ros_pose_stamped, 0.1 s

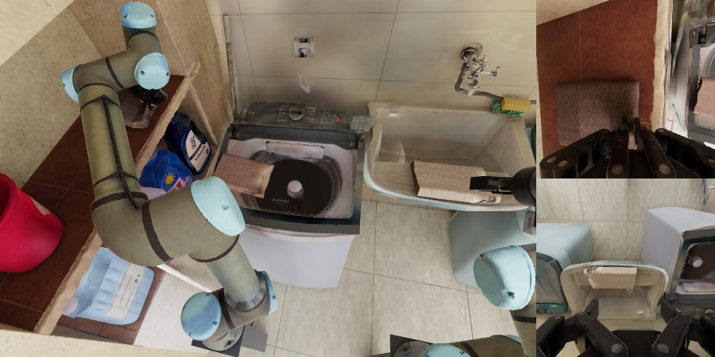R 370 -361 434, 50 2 -87, 0 100 1, 88. L 534 598 456, 0 40 -92, -1 -92 -40, 10. Camera -52 -3 1047, 51 22 -83, 21 -97 -13
right_pose: {position: {x: 0.3696, y: -0.3607, z: 0.4338}, orientation: {x: -0.001, y: 0.966, z: 0.008, w: 0.257}}
right_gripper: {position: 0.0876}
left_pose: {position: {x: 0.5340, y: 0.5975, z: 0.4556}, orientation: {x: -0.979, y: 0.003, z: -0.001, w: 0.203}}
left_gripper: {position: 0.0096}

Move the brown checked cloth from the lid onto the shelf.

left_pose: {position: {x: 0.5335, y: 0.5944, z: 0.4531}, orientation: {x: -0.982, y: 0.003, z: 0.000, w: 0.191}}
left_gripper: {position: 0.0000}
